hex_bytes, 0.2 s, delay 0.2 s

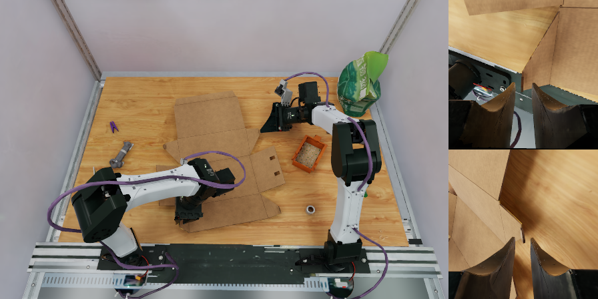R 137 899 603, -80 55 26, 60 66 45, 20. L -144 883 266, -39 92 7, 92 38 7, 18. Camera 956, -1 87 50, 100 1 0

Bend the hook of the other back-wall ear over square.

800800800800800800C36800800800800800800C87
